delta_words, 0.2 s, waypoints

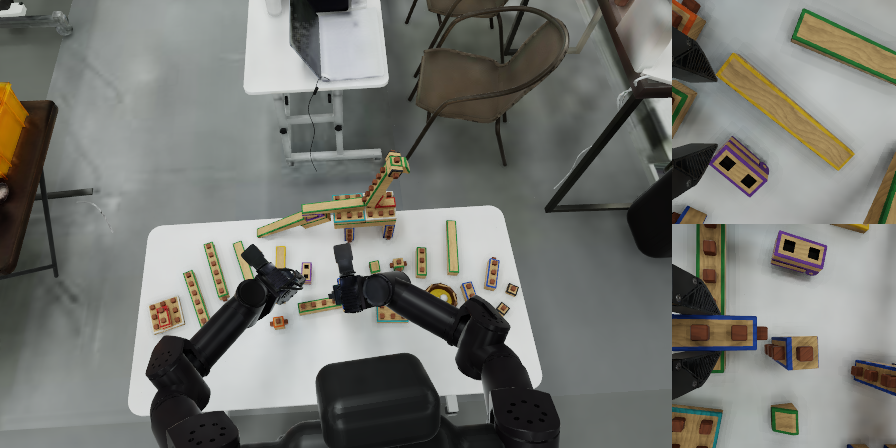R 9 1379 459, -6 95 30, 98 1 18, 31. L -150 1390 475, 9 97 23, 71 -22 67, 57. Camera 1464, -1 89 45, 100 1 0

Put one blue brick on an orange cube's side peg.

R close 31 L left 8 up 2 away 5 tipaway 3 cw 8 tipleft 4 open 1
